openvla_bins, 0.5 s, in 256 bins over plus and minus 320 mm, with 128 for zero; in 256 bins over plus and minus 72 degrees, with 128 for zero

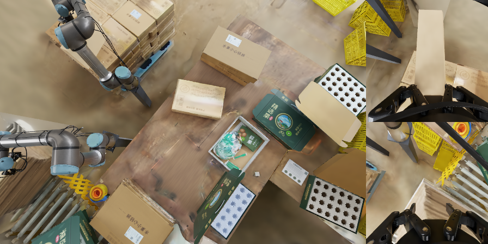R -1149 290 1040, -12 20 97, -9 97 -21, 87. L -991 -844 1371, -8 36 93, -93 -36 6, 66. Camera 1547, 0 -16 -99

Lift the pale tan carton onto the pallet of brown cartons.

128 128 128 128 128 128 253 127 118 133 128 129 132 83
